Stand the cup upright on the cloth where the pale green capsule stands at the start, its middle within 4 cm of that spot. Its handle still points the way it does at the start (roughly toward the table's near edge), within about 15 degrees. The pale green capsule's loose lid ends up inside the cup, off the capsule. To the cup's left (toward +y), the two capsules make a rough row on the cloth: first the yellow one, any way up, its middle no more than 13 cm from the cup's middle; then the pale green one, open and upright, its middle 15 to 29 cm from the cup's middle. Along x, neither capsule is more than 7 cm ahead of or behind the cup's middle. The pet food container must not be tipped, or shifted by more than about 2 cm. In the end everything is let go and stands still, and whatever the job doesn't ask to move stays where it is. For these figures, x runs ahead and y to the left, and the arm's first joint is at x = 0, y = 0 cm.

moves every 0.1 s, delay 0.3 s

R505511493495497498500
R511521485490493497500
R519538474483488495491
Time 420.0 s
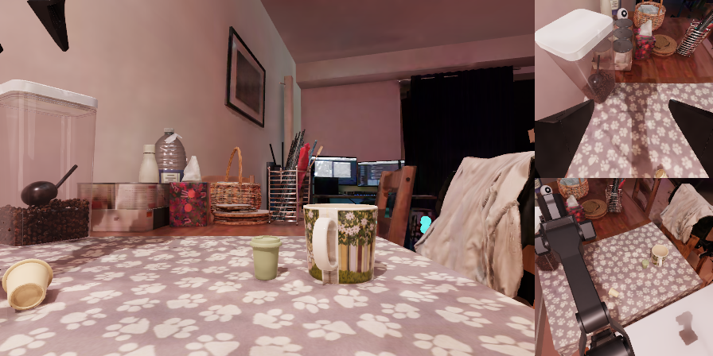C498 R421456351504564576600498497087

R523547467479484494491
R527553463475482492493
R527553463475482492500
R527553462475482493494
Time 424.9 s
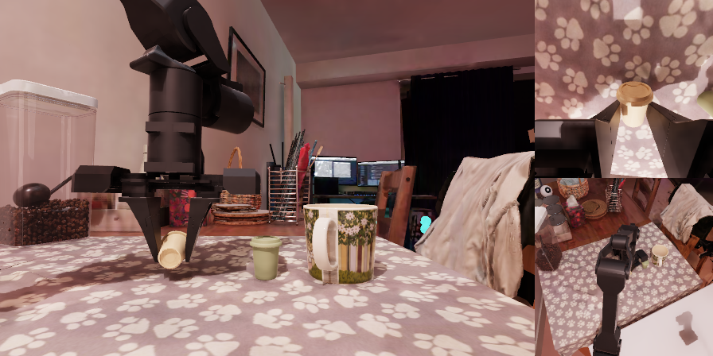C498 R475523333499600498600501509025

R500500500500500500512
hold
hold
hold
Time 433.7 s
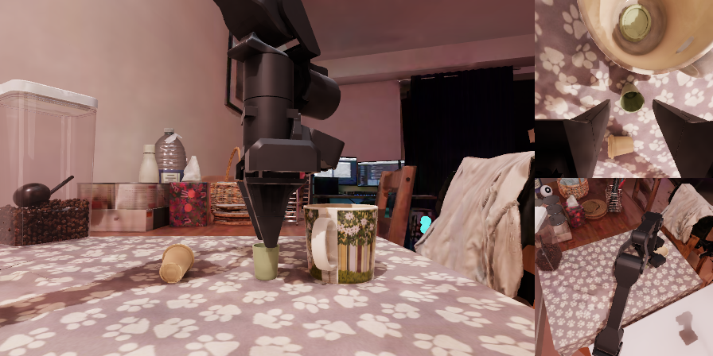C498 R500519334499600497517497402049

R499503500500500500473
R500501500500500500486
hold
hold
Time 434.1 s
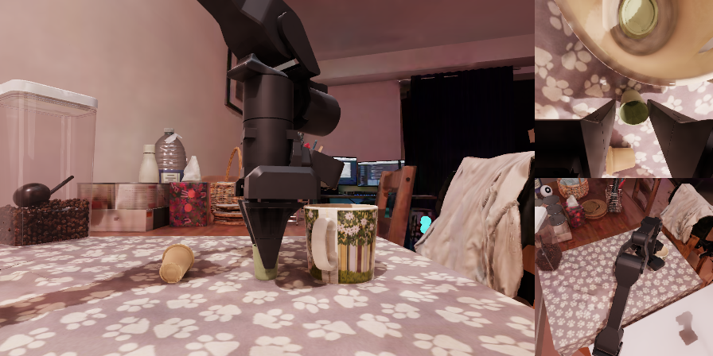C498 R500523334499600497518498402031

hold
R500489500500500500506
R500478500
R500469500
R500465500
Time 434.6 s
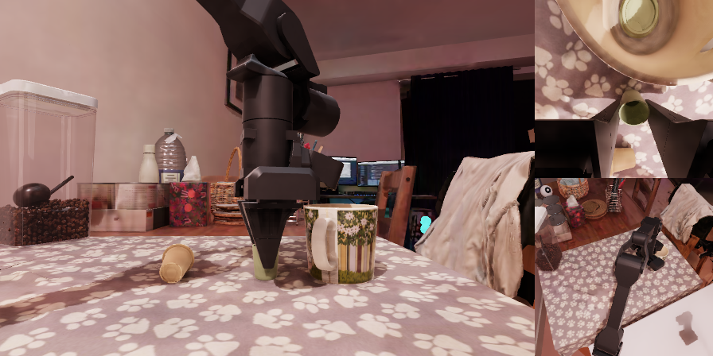C498 R500523334499600497518498402026

R500477500
R500492500
hold
hold
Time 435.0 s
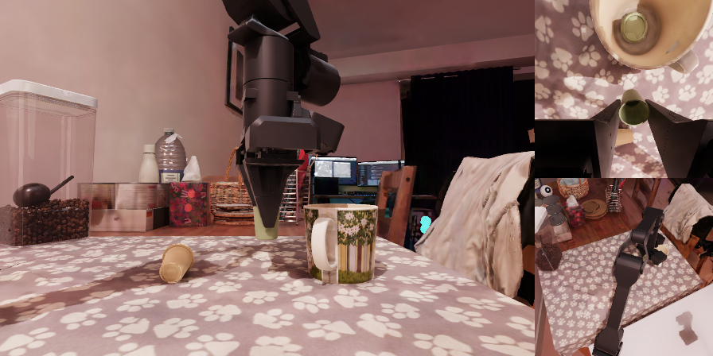C498 R500511334499600497518498402026

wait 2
R486500499500498500500
R473500499500497500500
R452500500500495500500
R439500499500495500500
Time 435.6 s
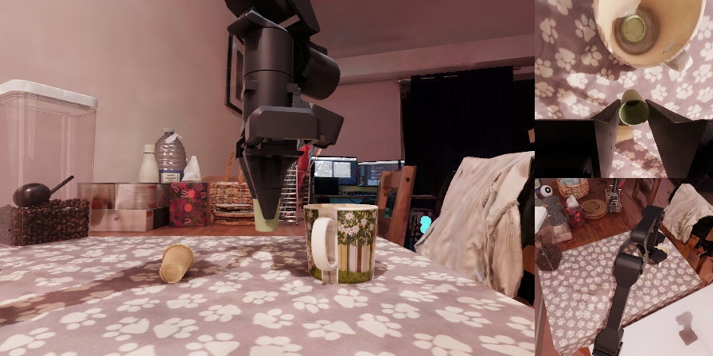C498 R499511334499600497518498402026

R431500500500494500500
R431499499500493500500
R434508499500493500500
R436516499500494500500
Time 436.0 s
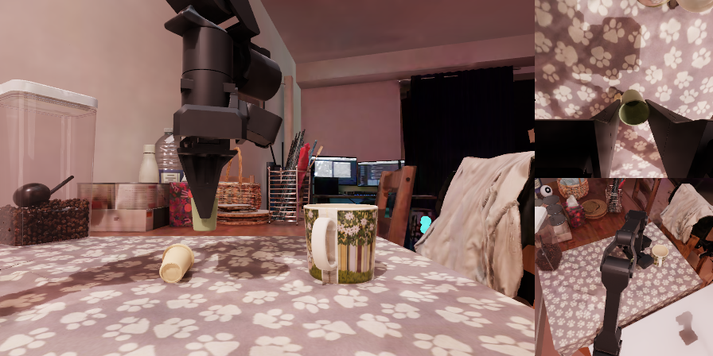C498 R479510334499600497525497403026

R459527499500497501500
R482533499
R497526499
R498517499
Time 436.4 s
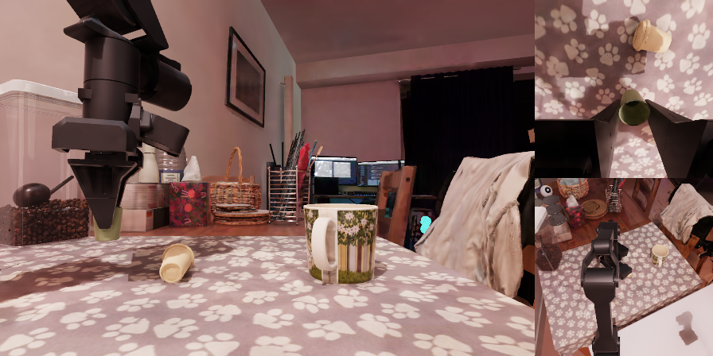C498 R454514334500600497533497406026

R500506500500500499523
R500503499500500500523
R500500501500500500514
hold
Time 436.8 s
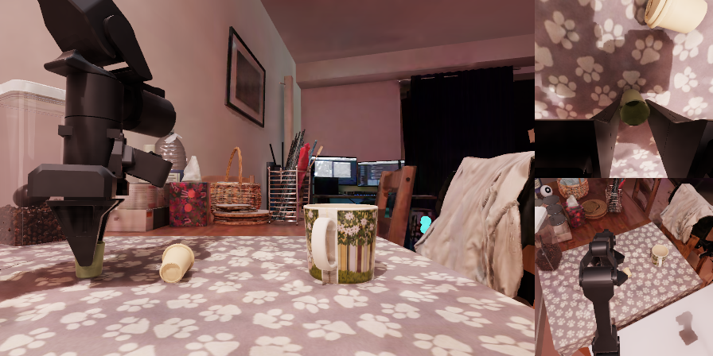C498 R451523334499600497534498406030

hold
hold
hold
R500487500
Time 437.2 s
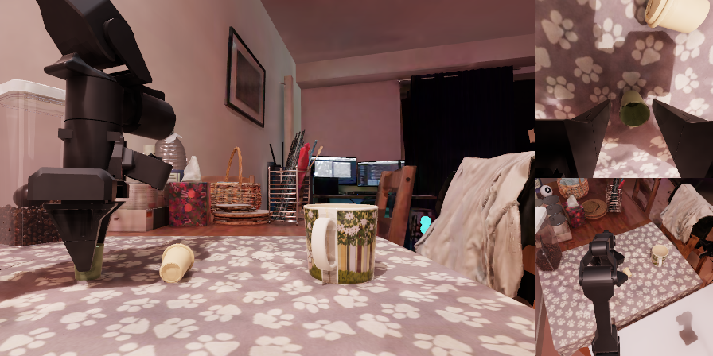C498 R451523334500600497534497406048

R500474500
R505455501501499499500
R510444501501498499500
R533454504502493497500
R552470506503489495500
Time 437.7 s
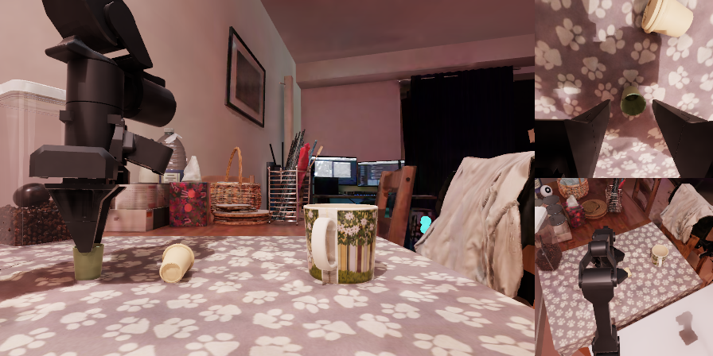C498 R451517334500600497534497406048

R565488508504487494500
R566496509504487493500
R567501509504486493495
R568500509504486493495
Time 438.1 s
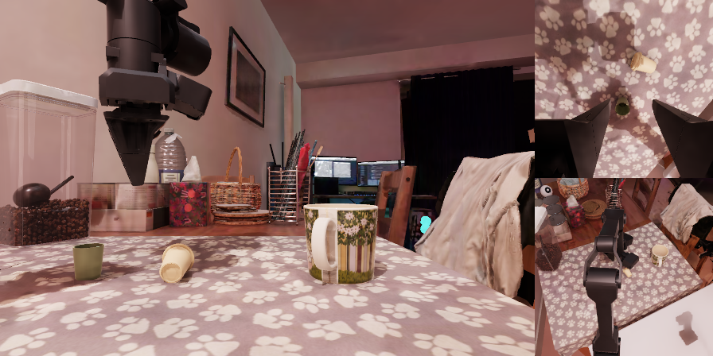C498 R466501336504600501544499410048

R566500509504486494500
R565500509503486494500
R552500507503489495500
R540500506502492496500
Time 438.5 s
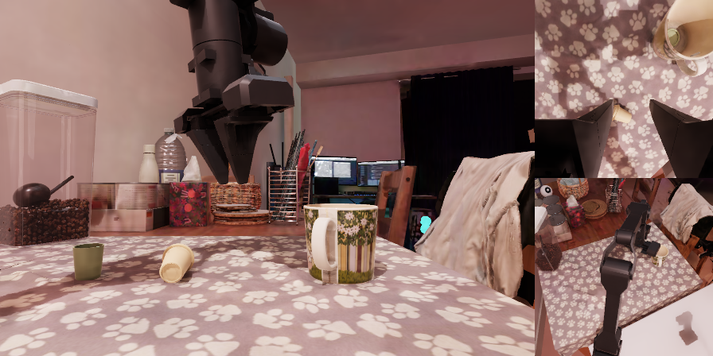C498 R493501340512599508559500420043

R520501503501496498500
R506500501
hold
hold
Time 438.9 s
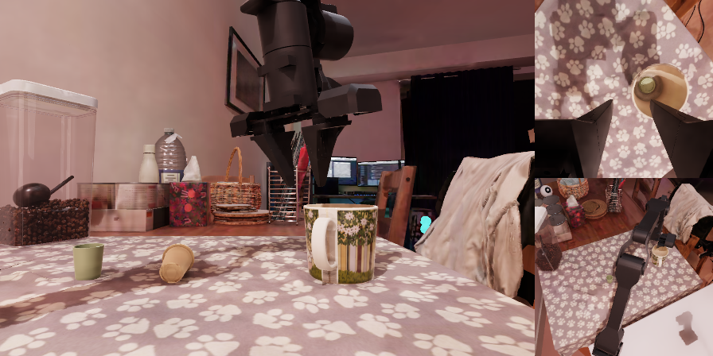C498 R513502342516598514570499428043

hold
R501511501497501500492
R502522503493501500492
R502526503494501500500
R503523503
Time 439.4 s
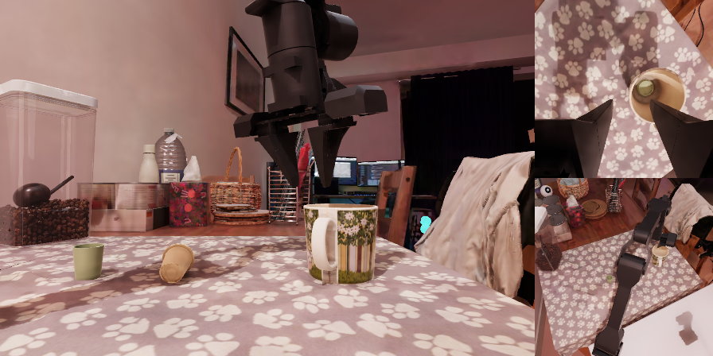C498 R513502343516598514571499429039

R504516502
R503513501
R501507500500500500467
R500503500500500500467
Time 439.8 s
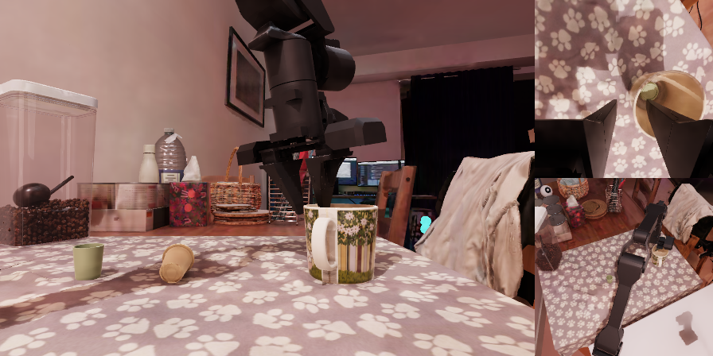C498 R514511344516598508570494429034

R499501500499500500481
R500500500500500500495
R500500500500500500495
R500500499500500500495
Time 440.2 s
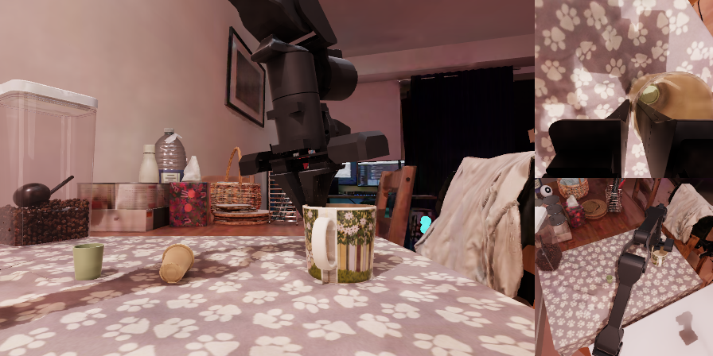C498 R515514344516598508570494429005

R500489500
R500479500
R501482500
R500492501
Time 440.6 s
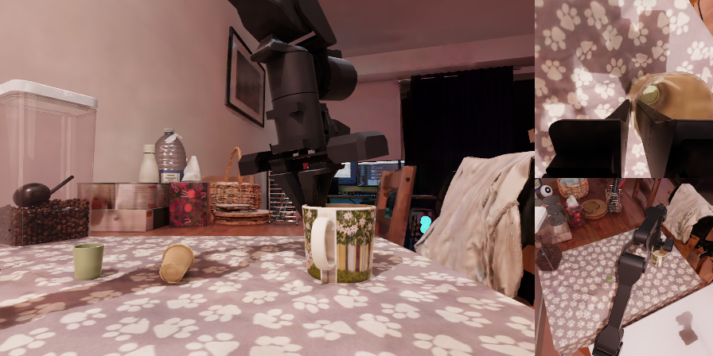C498 R515514344516598508570494429005

hold
hold
hold
hold
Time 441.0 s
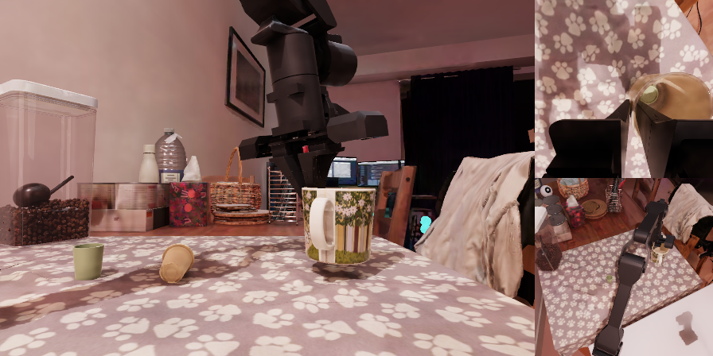C498 R515509344516598508570494429005

R488499500
R475499499
R458502499
R449504499
R461510498
R478514499
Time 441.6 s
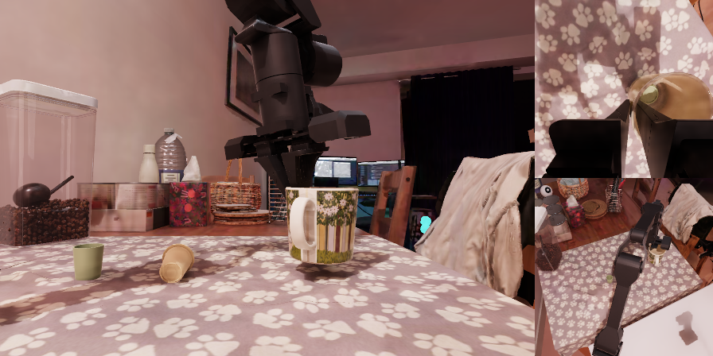C498 R508508344516598508570494429005

R493513499
R498509500
R500504499500500500525
R500501499500500500525
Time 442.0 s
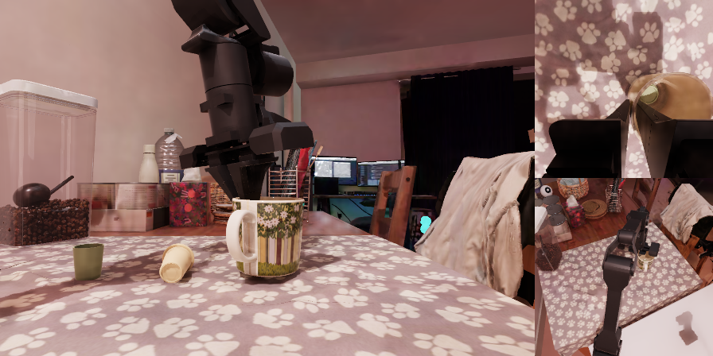C498 R494512343516598508570494429005

R501501499500500500522
hold
hold
hold
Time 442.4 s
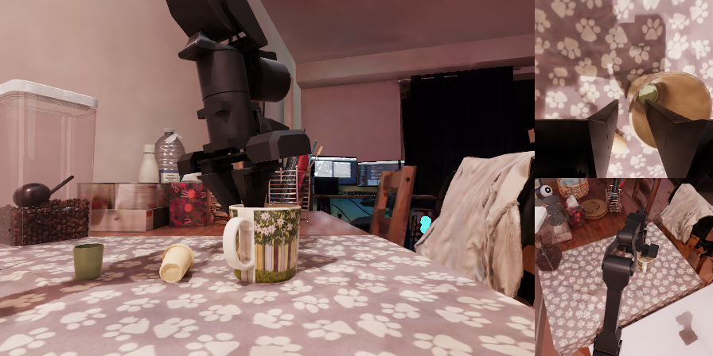C498 R494514343517598508570494429031

hold
R498489499500500500505
R496478498500500500505
R493462495499504503529
R490453492499509507525
R490458491499512510536
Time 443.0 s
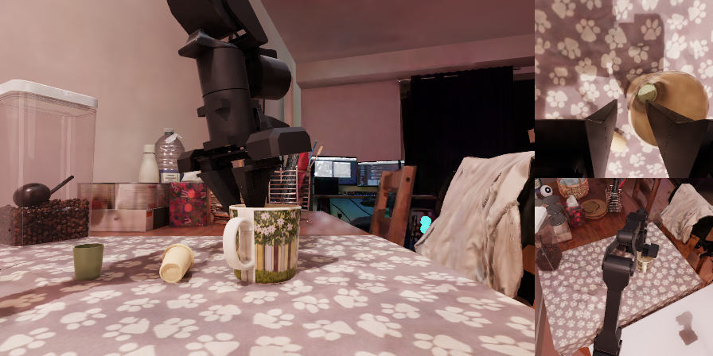C498 R494511343516598508570494429034

R491469492498512511521
R496486496499507506512
R499495499
hold
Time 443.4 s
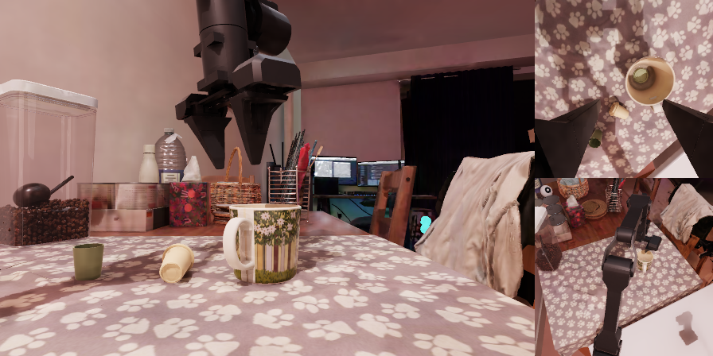C498 R491495340508600505561499421080

hold
hold
hold
hold
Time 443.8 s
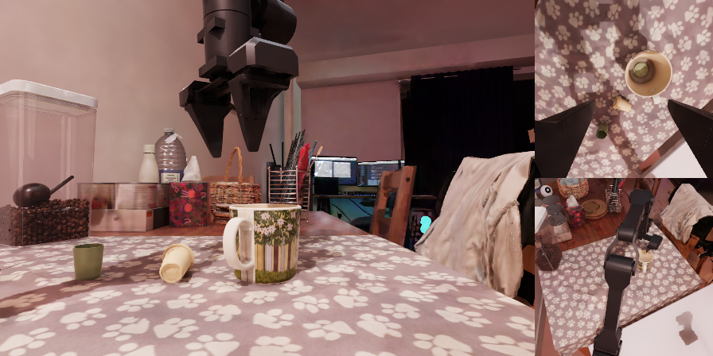C498 R490492340505600504557501418085

hold
hold
hold
hold
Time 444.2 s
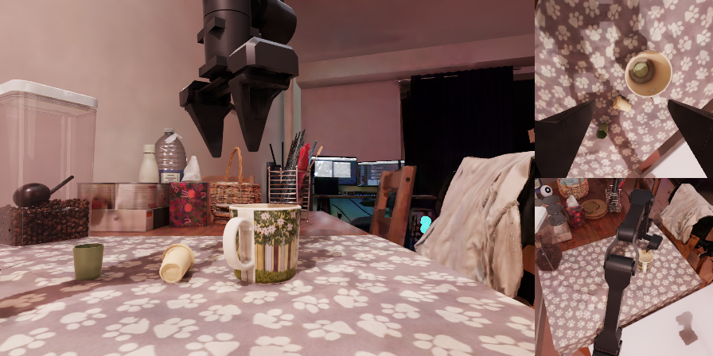C498 R490492340505600504557501418085

hold
hold
hold
hold
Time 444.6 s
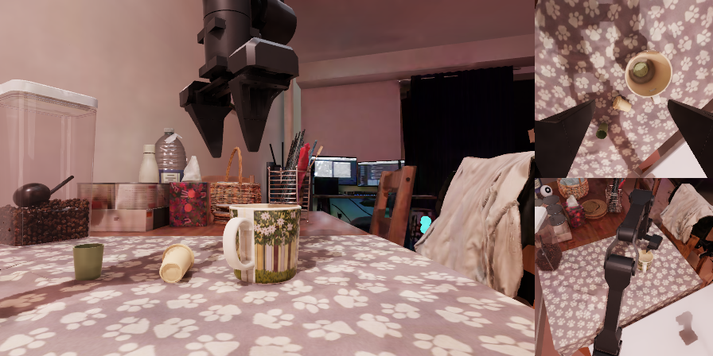C498 R490492340505600504557501418085

hold
hold
hold
hold
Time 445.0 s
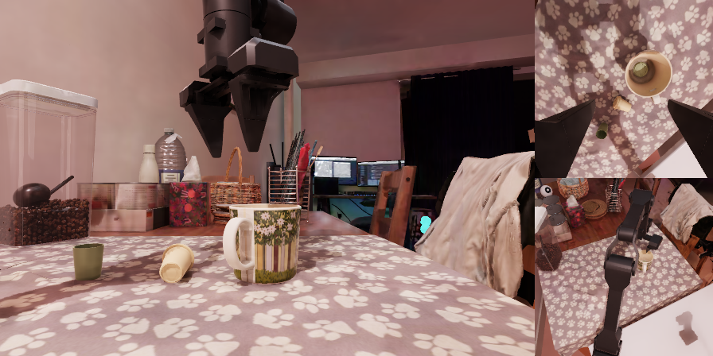C498 R490492340505600504557501418085

done
